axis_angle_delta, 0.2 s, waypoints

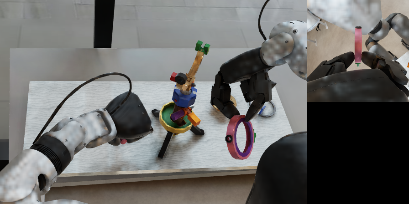R 248 -65 245, -82 -3 -58, 42 66 -63, 11, tips -18 90 121, -16 109 113, -53 60 56. L 307 133 92, 27 9 -96, 26 -96 -2, 11, tips 1 73 125, 0 91 128, 42 40 58. Camera -135 202 780, 61 -16 -78, -8 -99 14

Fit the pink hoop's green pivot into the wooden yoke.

right position: 0.0 0.0 0.0; rotation: 0.21 0.03 0.98 0.1; gripper: 0.0; thumb: 0.0 0.0 0.0; index: 0.0 0.0 0.0; middle: 0.0 0.0 0.0
left position: 0.3 -0.2 0.7; rotation: -0.84 -0.40 0.37 1.3; gripper: 0.0; index: 0.0 0.0 0.0
